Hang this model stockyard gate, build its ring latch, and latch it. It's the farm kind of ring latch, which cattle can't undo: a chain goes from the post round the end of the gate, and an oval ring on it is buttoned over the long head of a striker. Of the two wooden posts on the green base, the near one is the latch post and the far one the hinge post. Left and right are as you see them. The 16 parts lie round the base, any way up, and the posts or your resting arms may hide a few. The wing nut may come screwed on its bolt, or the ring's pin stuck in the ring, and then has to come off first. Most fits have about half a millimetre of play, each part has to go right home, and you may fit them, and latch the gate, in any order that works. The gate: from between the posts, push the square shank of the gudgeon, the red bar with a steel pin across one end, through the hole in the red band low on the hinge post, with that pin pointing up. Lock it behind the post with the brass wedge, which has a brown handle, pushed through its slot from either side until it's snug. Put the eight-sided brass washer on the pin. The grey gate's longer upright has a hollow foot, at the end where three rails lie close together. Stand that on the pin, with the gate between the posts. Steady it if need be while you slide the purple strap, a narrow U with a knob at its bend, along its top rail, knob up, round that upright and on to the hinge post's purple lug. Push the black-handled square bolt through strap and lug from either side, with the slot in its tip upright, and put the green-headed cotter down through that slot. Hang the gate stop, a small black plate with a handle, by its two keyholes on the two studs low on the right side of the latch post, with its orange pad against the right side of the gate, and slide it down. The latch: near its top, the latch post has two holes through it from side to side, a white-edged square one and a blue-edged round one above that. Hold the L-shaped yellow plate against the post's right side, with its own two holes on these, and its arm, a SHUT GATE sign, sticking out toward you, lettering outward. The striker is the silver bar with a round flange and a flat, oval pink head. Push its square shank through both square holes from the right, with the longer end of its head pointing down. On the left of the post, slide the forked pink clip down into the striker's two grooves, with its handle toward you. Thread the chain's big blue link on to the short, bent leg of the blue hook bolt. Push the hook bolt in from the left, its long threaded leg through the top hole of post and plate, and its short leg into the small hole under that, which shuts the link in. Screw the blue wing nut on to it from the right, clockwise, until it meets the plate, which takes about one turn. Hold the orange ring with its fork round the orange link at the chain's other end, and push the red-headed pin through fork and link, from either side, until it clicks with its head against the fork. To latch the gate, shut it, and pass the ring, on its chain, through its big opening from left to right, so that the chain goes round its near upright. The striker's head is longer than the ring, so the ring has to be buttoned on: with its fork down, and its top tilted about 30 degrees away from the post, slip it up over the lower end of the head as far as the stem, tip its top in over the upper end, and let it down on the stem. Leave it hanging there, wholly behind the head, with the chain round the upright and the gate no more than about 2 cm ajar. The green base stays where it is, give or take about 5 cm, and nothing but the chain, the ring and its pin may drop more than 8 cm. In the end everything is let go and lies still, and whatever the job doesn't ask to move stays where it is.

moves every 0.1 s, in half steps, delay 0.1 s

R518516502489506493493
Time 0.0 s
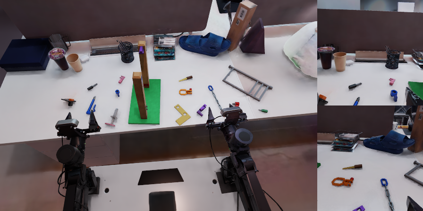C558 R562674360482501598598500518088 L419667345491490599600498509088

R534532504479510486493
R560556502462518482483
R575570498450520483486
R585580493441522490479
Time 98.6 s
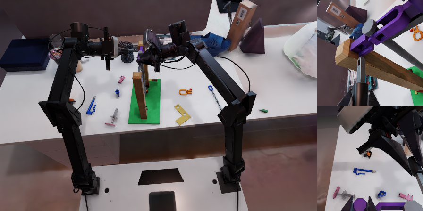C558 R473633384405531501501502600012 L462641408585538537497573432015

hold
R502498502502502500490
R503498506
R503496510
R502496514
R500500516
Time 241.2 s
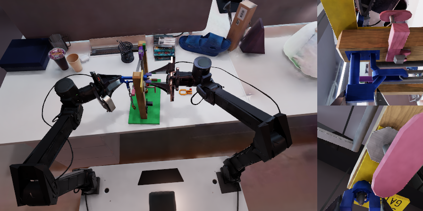C558 R485634365400501504496536407038 L462637368586497550500600507028

R498502498454498501500
R500500498476500501500
R500500498488500501500
hold
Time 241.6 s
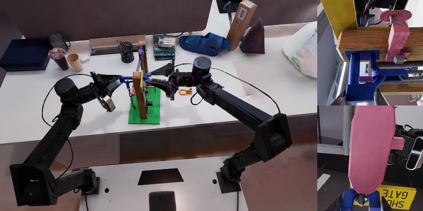C558 R485635365400501504496512401038 L462637368586497550500600507028

hold
hold
R500502500500500500514
R500502500500500500511
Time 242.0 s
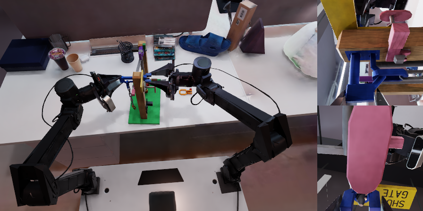C558 R485635365400501504496511401039 L462637368586497550500600507028

R502502500500500500506
hold
hold
hold
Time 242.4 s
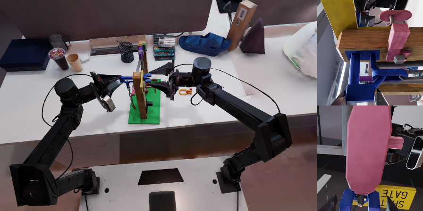C558 R485635365400501504496511401048 L462637368586497550500600507028

R510500499522500498500
R520500498544500499500
R518500500575500498500
R512502499597500496500
R506500499613502496500
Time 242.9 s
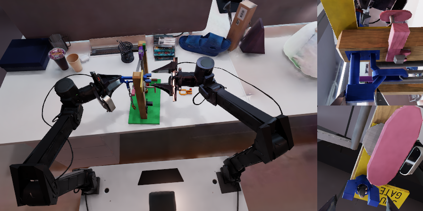C558 R488634365400500504496541409048 L462637368586497550500600507028

R502500498621502497500
R500502500625502495500
R500500500625502495500
R500500500625502495500
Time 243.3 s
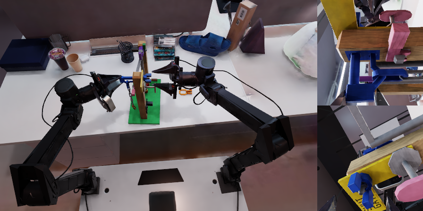C558 R488633364400499505497592461048 L462637368586497550500600507028

R500498500625502495500
R500498500627502498500
R502498500627502498500
R502496500627502498500
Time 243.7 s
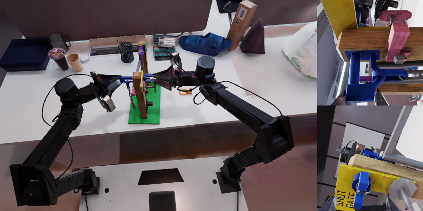C558 R488632363400497504499589545048 L462637368586497550500600507028

R500498500627502496500
R498498498623502495500
R494498499617502496500
R492498499599502497500
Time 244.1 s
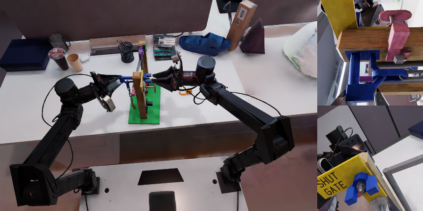C558 R488633362400497503501542591048 L462637368586497550500600507028

R492498501583502499500
R494500503559502498500
R496500504542502499500
R496502504522502498500
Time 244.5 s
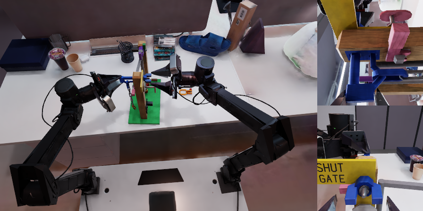C558 R487633361400496501502496600048 L462637368586497550500600507028

R498502504508500499500
R498502504500500498495
R498504502500500500495
R498504502498500500490
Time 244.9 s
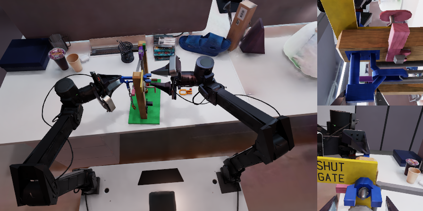C558 R487633361400496501502489599045 L462637368586497550500600507028

R500504502500500500490
R500504502498500498490
R498502500498500498490
R498504500498500500495
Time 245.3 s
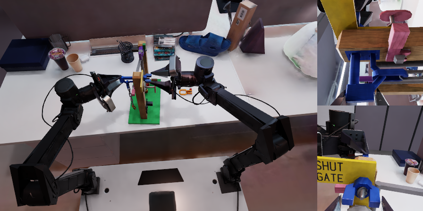C558 R487633362400496502502489599038 L462637368586497550500600507028

R500504500500500500495
R500502500474498501495
R498502500446498500505
R498502502411498503500
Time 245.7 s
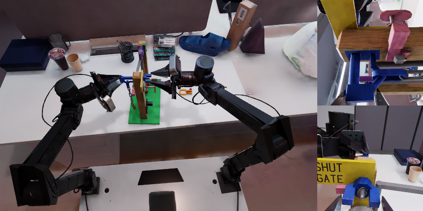C558 R487633362400496502502497600038 L462637368586497550500600507028

R498502502389498502500
R498502500379496503500
R498502500375496503500
R498502500375496503500
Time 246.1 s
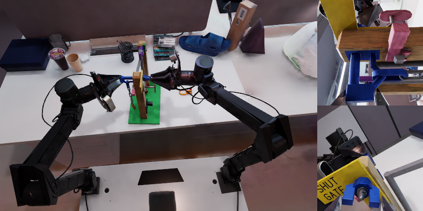C558 R487632363400496504501559581038 L462637368586497550500600507028

R498502500375496503500
R498502500377496503500
R496502498377496503500
R496502498381498503500
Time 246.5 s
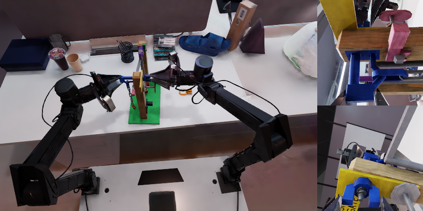C558 R487632364400497505498599517038 L462637368586497550500600507028

R498502498383498504500
R498502498401498503500
R498500498419496503500
R498498496441498502500
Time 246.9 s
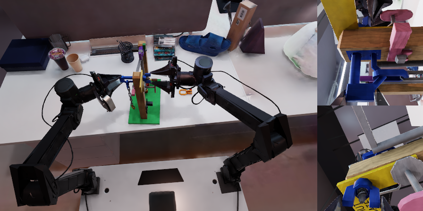C558 R487633366400499506496589455038 L462637368586496550500600507028

R497496494456496501500
R499496494474498501500
R499494492488498501500
R500490496500498502505
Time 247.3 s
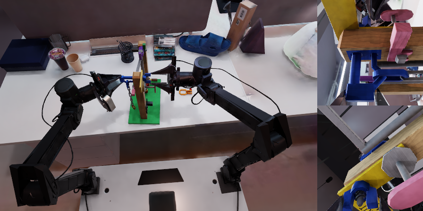C558 R486635366400501506497575434034 L462637368586496551500600507028

R500490496
R500490496504498502505
R500488496
R500488496506500503505
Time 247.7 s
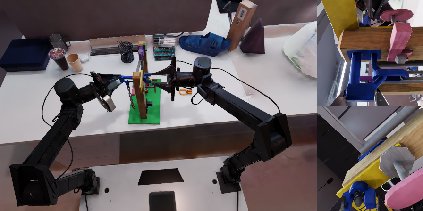C558 R486635365400501505497573432030 L462637368586496551500600507028

R500488498
R500488498
R500490498
R500490498
R500490498
R500490498
R500494498502500502490 L500502500500500500514
R500498500 L500502500500500500511
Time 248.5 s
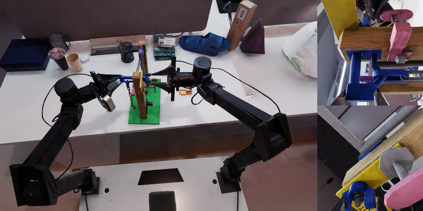C558 R486635365400501505498574432028 L462637368586496551500600508028

R500496500502500500515 L500502498500502500508
R502492502502500500521 L503504492498506500500
R502498500498500500513 L503504490498506500500
R502518504490502497500 L501504494
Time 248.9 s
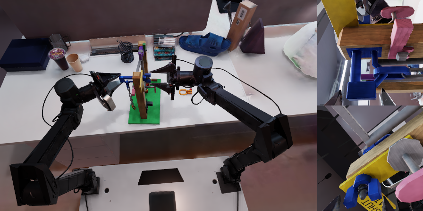C558 R486632364400498504496577437041 L462637369586496551500600508038

R501526508487502495500 L487502489
R501532508485502492500 L474500483
R515528508487502493500 L459500473
R530520505490502495500 L449500468
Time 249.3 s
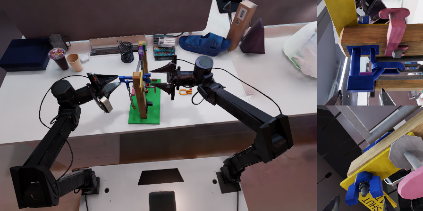C558 R487632364400499504496576435042 L458637367586496551500600508038

R548510499 L462508484492502499500
R559502494 L480512502484502498500
R546510499494502497500 L488534535458504494493
R530518503490504495500 L488552557441504492493
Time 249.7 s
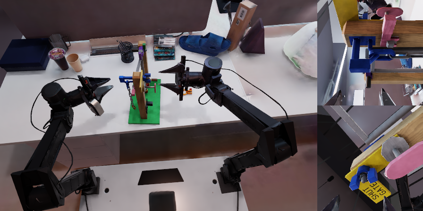C558 R496634365400500507496575434042 L452639365587499550501600500037

R524548521475518485500 L493568564425504490490
R528572537464532476500 L502570559419506489493
R534598554455544465505 L515572552416506491490
R540610561452546459505 L523574547414508491493
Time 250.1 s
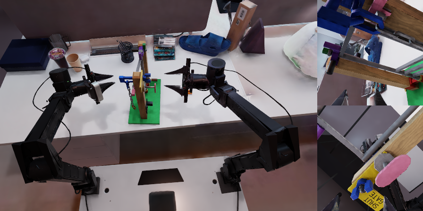C558 R502646372404516523492562422044 L451654379588518543507586449023

R544610563453544451506 L534576540414510493490
R546610561451540447500 L543578535414510497493
R550606558452536443505 L555580528417512501493
R552604556452532439500 L560582523419512503500
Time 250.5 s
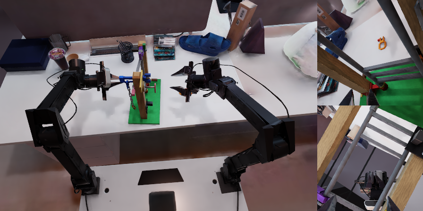C558 R509663384420548536486544411050 L458667386591533526504554416012

R553600552455526435500 L557574510429510504500
R553598548455520433500 L550564501441508508500
R552596544455514431505 L538540498459504506500
R552596540455510429505 L531526495472502503500
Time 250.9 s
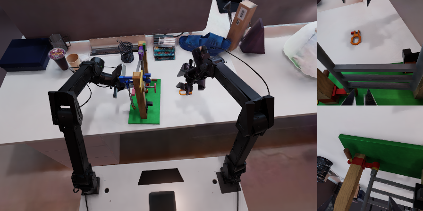C558 R519681397453583529485525404053 L468682388590544504497516401009

R547594529459504433505 L527508495486502500500
R546590519462502438500 L529498493494500499500
R538572506469498448500 L531494491
R535558496474498459500 L529492491
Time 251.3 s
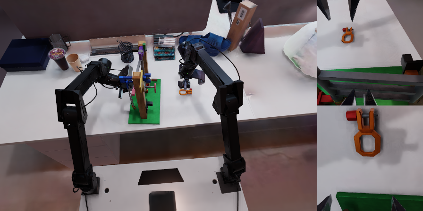C558 R527698405490599511489510401058 L473685387589546499496507400009

R527540491481498470500 L503488494
R521530488486498478500 L480490498
R515516488491498487500 L472490497
R511506487493500493500 L478492496
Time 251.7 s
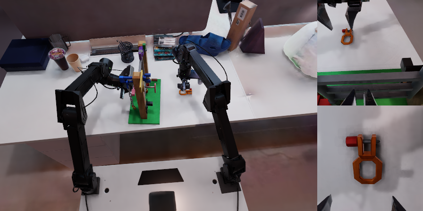C558 R530705406506600503492503400058 L473685387589546500496508400009

R509502489494500495500 L491496493
R509502489494500495500 L499494494
R509504489494500495500 L500492496
R509504489494500495500 L502492496
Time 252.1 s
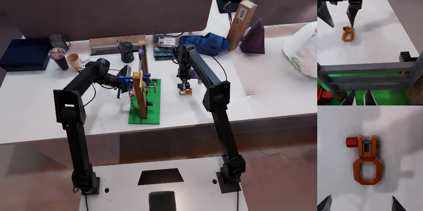C558 R530705406506600502492503400058 L471685386589546500496508400009

R507504491494500495500 L502494496
R505502494 L500494496
L500494496
L502494498
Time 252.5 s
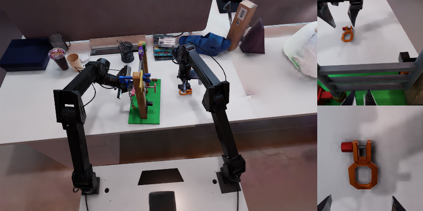C558 R531706405508600500492501400058 L471684386589546500496508400009

L502496498
hold
hold
hold
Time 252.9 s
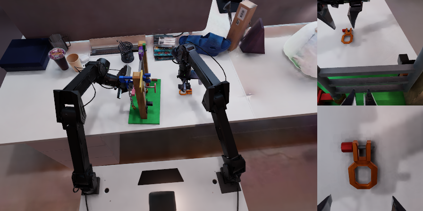C558 R532706405509600500492501400058 L471684386589545500496508400009

hold
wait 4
R500524500
R502548502
R499548506
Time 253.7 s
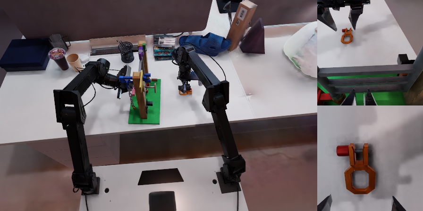C558 R532710404510599498492498400058 L471684386589545500496507400009

R497532512506500505500
R499518510508500505500
R499516506
R497506506504500502495
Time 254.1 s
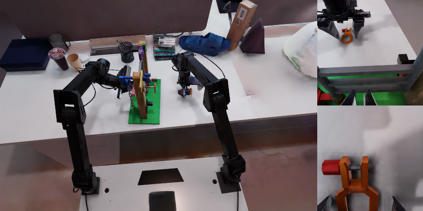C558 R532717404509600499492499400058 L471684386589545500496507400009

R497504506502500502495
R498502504502500502460
R498502502500500502460
R498502502500500502460
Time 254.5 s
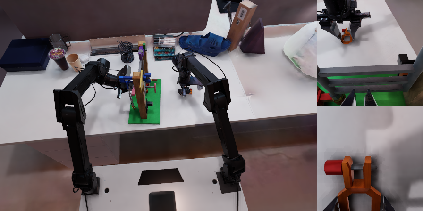C558 R532718405509600500492501400040 L471684386589545500496507400009

R498502500500500502462
R498502500500500502462
R498502500500500502462
R498486500
R496470500
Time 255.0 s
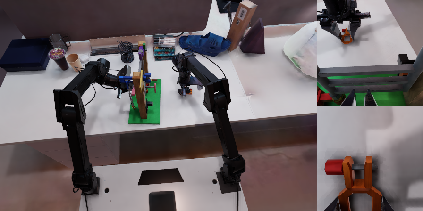C558 R532717405508600500492501400039 L471684386589545500496507400009

R498460500
R502460496
R503470494
R503478494
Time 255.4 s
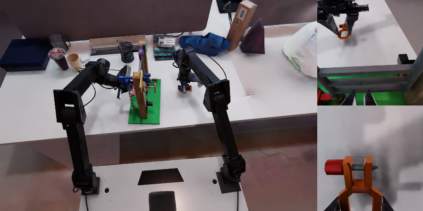C558 R531711406507600501492501400039 L471684386589545500496507400009

R503486494
R503494494
R500496496
R500496498
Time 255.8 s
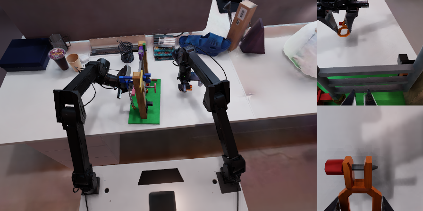C558 R531709405507600500492501400039 L471684386589545500496507400009

R500496498
R500496496
R502496498
hold
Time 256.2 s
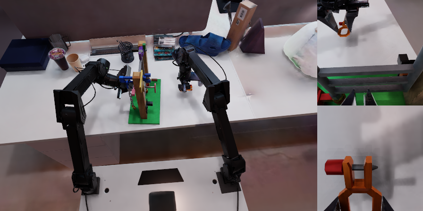C558 R532709405507600500492500400039 L471684386589545500496507400009

hold
hold
hold
R515474488 L489496491498500502500
R531450473 L480490482496502502500
